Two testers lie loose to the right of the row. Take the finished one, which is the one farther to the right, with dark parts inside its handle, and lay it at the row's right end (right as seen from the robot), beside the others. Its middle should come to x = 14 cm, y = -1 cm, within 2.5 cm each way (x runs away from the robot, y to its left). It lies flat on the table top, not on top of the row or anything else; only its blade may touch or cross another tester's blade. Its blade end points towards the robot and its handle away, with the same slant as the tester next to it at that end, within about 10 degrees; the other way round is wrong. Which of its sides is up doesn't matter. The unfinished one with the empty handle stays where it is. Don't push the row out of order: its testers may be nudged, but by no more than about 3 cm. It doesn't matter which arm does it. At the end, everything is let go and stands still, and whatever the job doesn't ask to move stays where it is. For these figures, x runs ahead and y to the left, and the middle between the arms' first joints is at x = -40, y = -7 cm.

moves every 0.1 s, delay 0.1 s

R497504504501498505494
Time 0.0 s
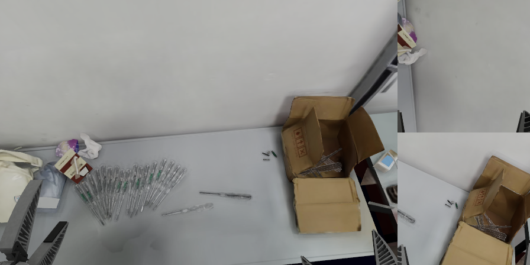C563 R560639262500562579588463529119e607616146 L430628280500535594500406535119e440638125

R494508507503497510494
R492508508503497513500e457534460
R490509507502497514494e473502445
R487513504501495515494e485482441
R488517501500495514500e488480451
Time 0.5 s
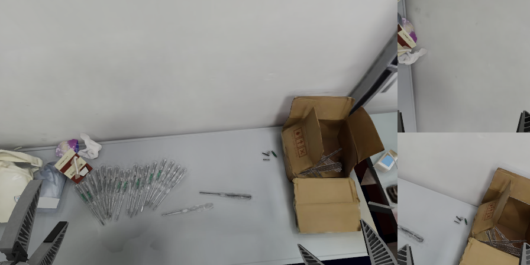C563 R558641267486556582591476533107e595626134 L430628280500535594500406535119e440638125

R490516503501497513494
R492514505501499513493
R493512506502499512500
R497506504501500507500
R496506504500501505494
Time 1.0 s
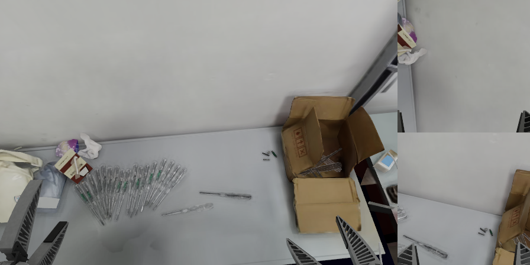C563 R553647270471548582593494537099e589621120 L430628280500535594500406535119e440638125

R493508507501501506494e499500499
R494507511502501507500e498501499
R498506506501501505500
R497505507501502503493
R493506508500502504493
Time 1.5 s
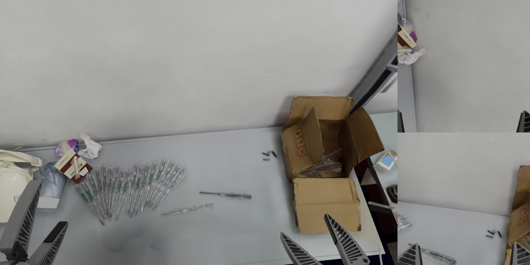C563 R550651272467545583594503535090e588622120 L430628280500535594500406535119e440638125

R494506511501503504500
R496503508501502503500
R497503508500503501494
R495506510500504501494
R492508509499503501500
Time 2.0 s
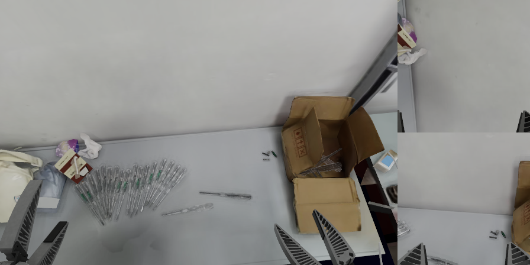C563 R547654276469543585595508531080e586626122 L430628280500535594500406535119e440638125

R496504507
R496505507500503499493
R494509508499504499493
R493508510499503499500
R495503508
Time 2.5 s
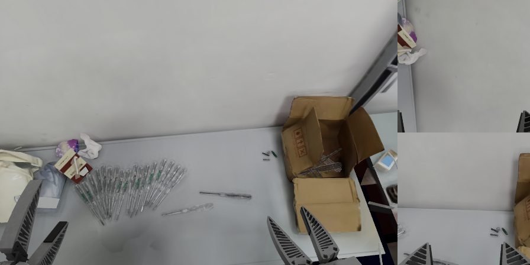C563 R544658280473544586596508526070e584630126 L430628280500535594500406535119e440638125

R496505507499502498494
R495509508498503497494
R493507510499502496500e501509519
R495503507e503505513
R495505507499500497493
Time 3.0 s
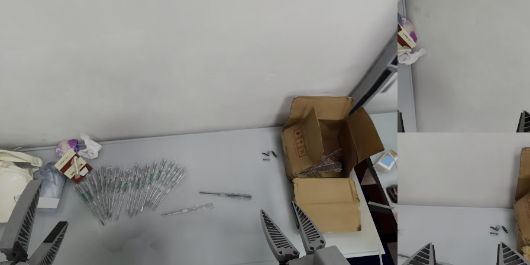C563 R541661283478547586597505522064e583635133 L430628280500535594500406535119e440638125

R494509508498501496493
R493508510499500495500
R496503507499500497500
R498504508499500496494
R494508508499498494494
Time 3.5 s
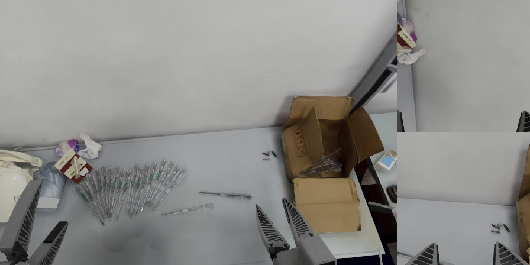C563 R538665287481550584598500522055e583638141 L430628280500535594500406535119e440638125

R493508510499498493500
R498504508500499495500
R498503508500498495500
R495508508498497494500
R495508510498496492500
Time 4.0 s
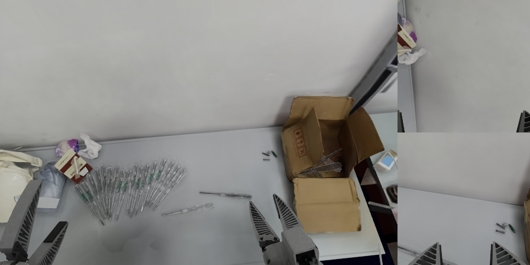C563 R535669290483554582596491526050e583641149 L430628280500535594500406535119e440638125

R494506511498495492500
R494506511498495492500
R495506511498495492500e509497533
R498502507499497495500e512494523
R501501508498497494500
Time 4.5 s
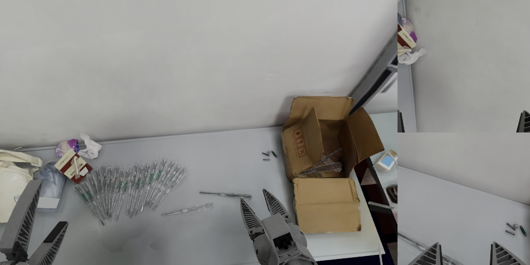C563 R531673293483560578592481535050e585641163 L430628280500535594500406535119e440638125

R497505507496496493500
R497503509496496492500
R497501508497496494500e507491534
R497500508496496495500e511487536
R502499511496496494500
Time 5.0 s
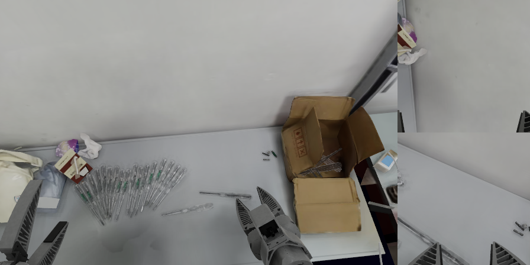C563 R528677295483568571587476543050e586640177 L430628280500535594500406535119e440638125

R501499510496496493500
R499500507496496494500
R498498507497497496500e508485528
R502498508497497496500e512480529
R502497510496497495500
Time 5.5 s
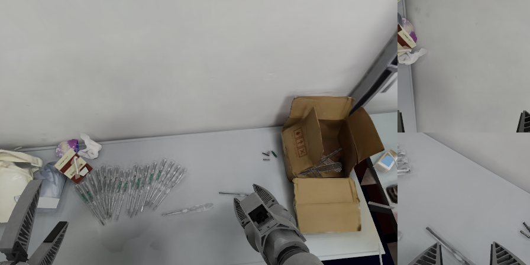C563 R527679296484576564581473552050e588635191 L430628280500535594500406535119e440638125

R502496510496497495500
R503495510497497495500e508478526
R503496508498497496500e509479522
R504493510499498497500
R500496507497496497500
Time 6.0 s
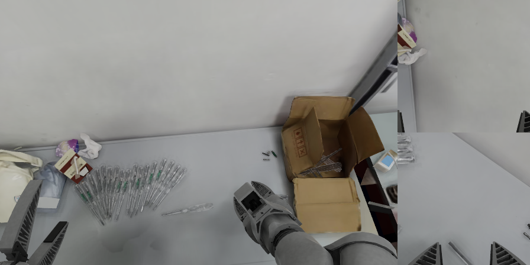C563 R527679298486581557576472559050e592625204 L430628280500535594500406535119e440638125

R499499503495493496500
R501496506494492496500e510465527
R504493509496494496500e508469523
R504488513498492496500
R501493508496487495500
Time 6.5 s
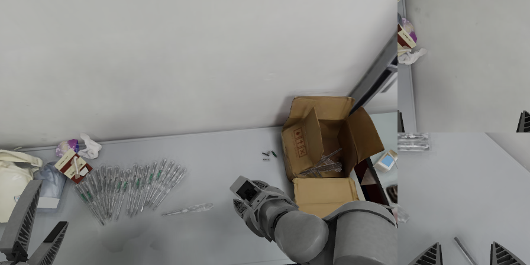C563 R526681298485588546566474571050e595613214 L430628280500535594500406535119e440638125

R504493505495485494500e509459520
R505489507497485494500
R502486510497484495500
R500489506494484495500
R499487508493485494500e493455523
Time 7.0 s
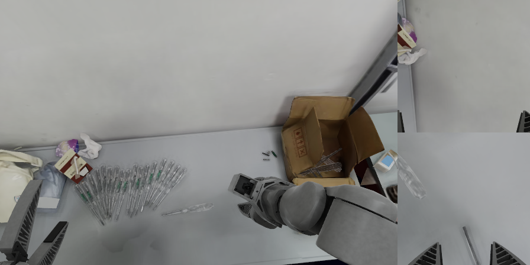C563 R527682296484594529540479589050e597596222 L430628280500535594500406535119e440638125

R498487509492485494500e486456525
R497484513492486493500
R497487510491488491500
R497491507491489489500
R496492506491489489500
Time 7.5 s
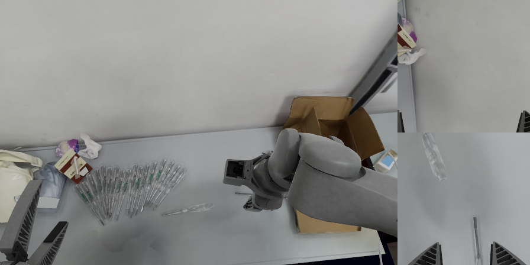C563 R529681296493600507516494599050e589580234 L430628280500535594500406535119e440638125

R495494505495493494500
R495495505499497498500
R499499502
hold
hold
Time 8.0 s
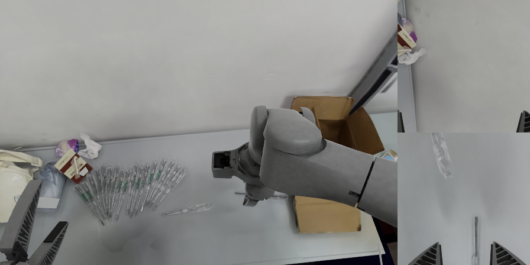C563 R527679297500600500508500600050e580575240 L430628280500535594500406535119e440638125

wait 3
R506500501
R512501502
R515501502
R515500502
R514500502500499500500
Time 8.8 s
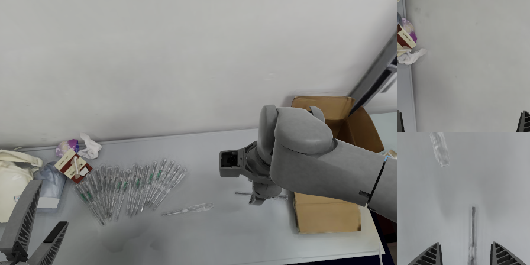C563 R532679298500600500508500600050e582575239 L430628280500535594500406535119e440638125

R513501501
R512501501
R512500501
R511500502
R510500501
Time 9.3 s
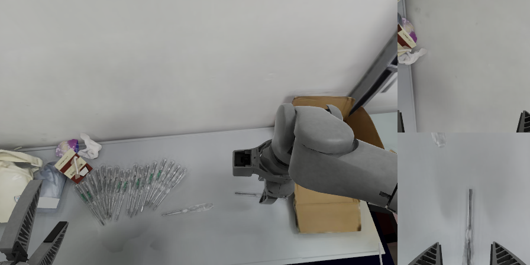C563 R538680299501600500507500600050e586574237 L430628280500535594500406535119e440638125

R510501501
R508501501
R506500501
R506500501500499500500e504494498
R507500501e504493498
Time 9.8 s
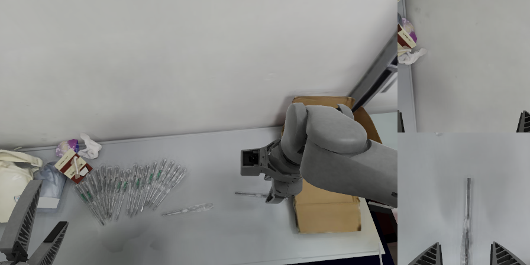C563 R542680299501600499506501600050e588574235 L430628280500535594500406535119e440638125

R505498504
R504499503
R504500502
R504500502
R504500502
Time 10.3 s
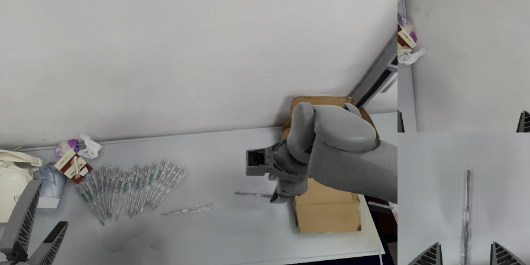C563 R545680299501600499506501600050e589572235 L430628280500535594500406535119e440638125

R504500501
R504500501
R504500500
R504500500
R503501500
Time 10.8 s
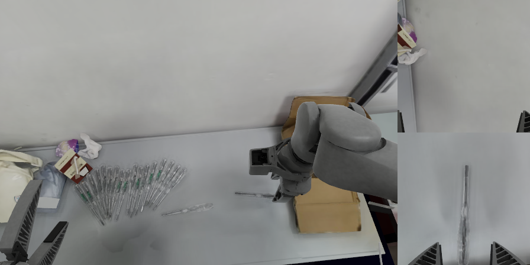C563 R547680300501600500506500600050e590572234 L430628280500535594500406535119e440638125

R503501500
R503500500e502494499
R503500500e501494499
R501498504
R501499503
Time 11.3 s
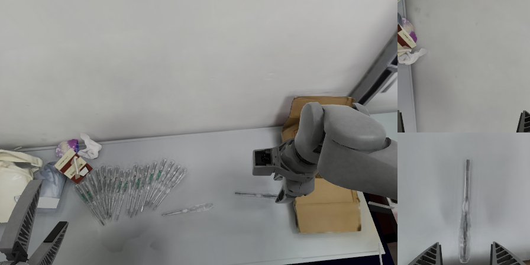C563 R548681299501600499506501600050e590571234 L430628280500535594500406535119e440638125

R502500501
hold
hold
hold
hold
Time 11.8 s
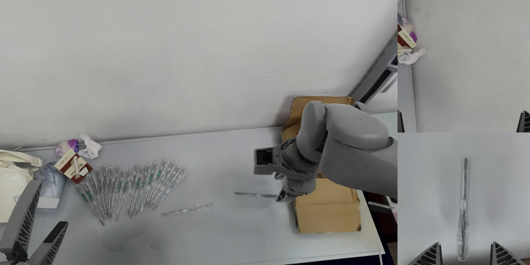C563 R549680300501600500506500600050e590571234 L430628280500535594500406535119e440638125

hold
R498506500500501500493
R497512499500501500493
R497511497
R497511497500502500500
R497513498500503500500
R497514497
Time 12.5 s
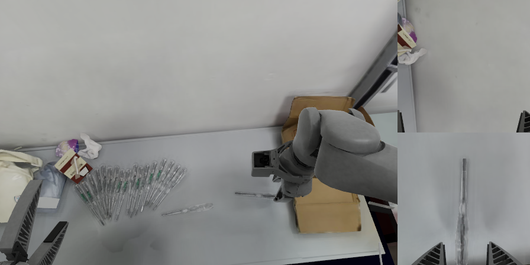C563 R548685300501600500507500600042e590573234 L430628280500535594500406535119e440638125

R497514498500502500494
R497515499500503501494
R498514498
R499514498
R498513499
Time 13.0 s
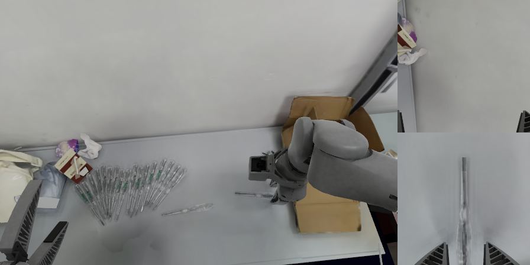C563 R547691299500600500510500599036e589577234 L430628280500535594500406535119e440638125

R497511499
R497509499
R497506499
R497504500
R497502500
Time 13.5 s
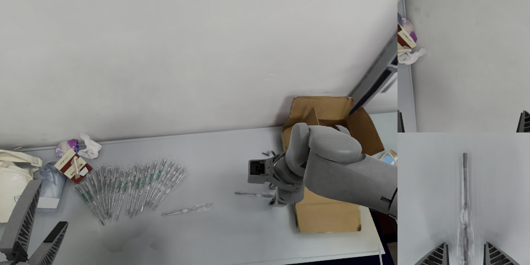C563 R548695299500600500511500599036e588579235 L430628280500535594500406535119e440638125

R497502500
R497501500500500500464
R497501500500500500464
R498501500500501500486
R499501500500501500494
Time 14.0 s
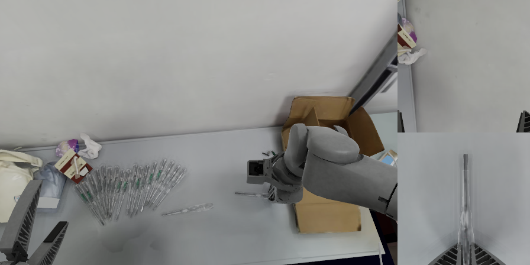C563 R547696299500600500510500599006e588580235 L430628280500535594500406535119e440638125

R500501500500501500494
R500501499500500500494
R497495500
R494490500
R494488500
R493487501500496500494
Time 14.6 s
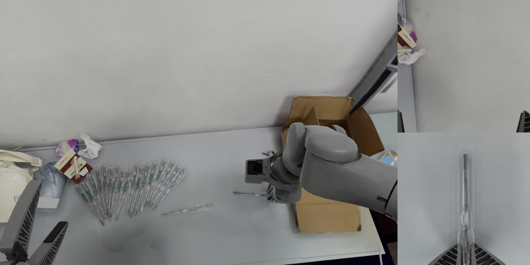C563 R546694299500600500511500599006e587579235 L430628280500535594500406535119e440638125

R492486501500493500494
R491485501500490500494
R493487501500491500494
R492489501500491500494
R490489500500490500494
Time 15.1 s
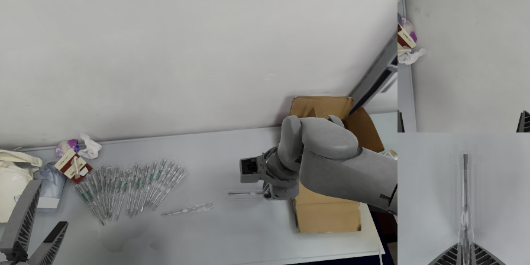C563 R542689299500600500499500600006e587575236 L430628280500535594500406535119e440638125

R489489500500489500494
R492491501500492500494
R497495500500496499494
hold
hold
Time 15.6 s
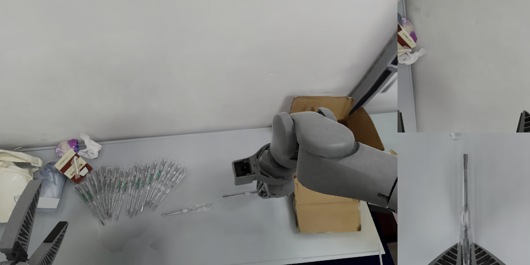C563 R538685300500600500487500599006e586573237 L430628280500535594500406535119e440638125

R502499500
R502499500
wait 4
R497501502500499500494e498501501
R489504507500495501494e490503505
R475508511499490501494e479505510
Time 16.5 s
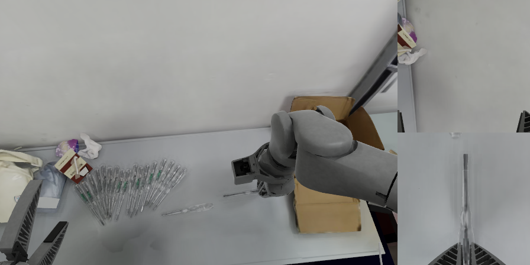C563 R537685301500600501485499599006e584573238 L430628280500535594500406535119e440638125

R464512514499485501494e467509514
R454514515499480501494e458511515
R447514513499477501494e451514514
R441511510499475501494e447516511
R439508504499475500494e445517507
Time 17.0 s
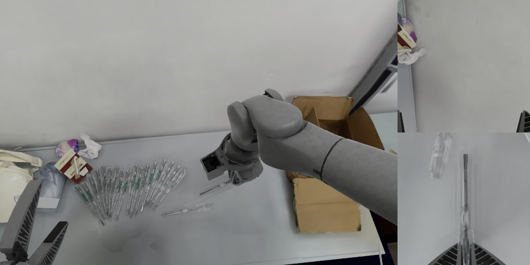C563 R518689310499600500455500589006e567577244 L430628280500535594500406535119e440638125

R440506499500475500494e446517502
R444504494500476500494e451515498
R452502491500479499494e457514496
R462500491500484500494e467511495
R476501492500490500494e481508496
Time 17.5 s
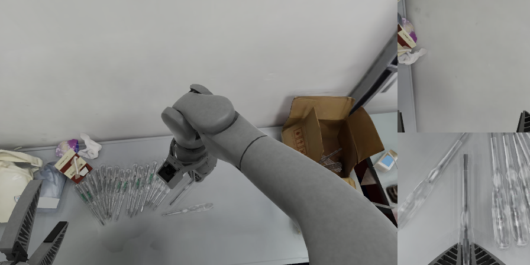C563 R492689311500600500424500565006e544583245 L430628280500535594500406535119e440638125

R491502495500496500494e492504498
R495502496
R497502497
R497502498
R497502499
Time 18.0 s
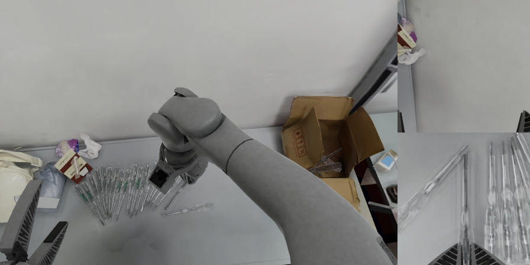C563 R489689309501600501420500560006e540584245 L430628280500535594500406535119e440638125

R497501499
R498501499
hold
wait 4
R499504501500501500494
R499508502500503500494
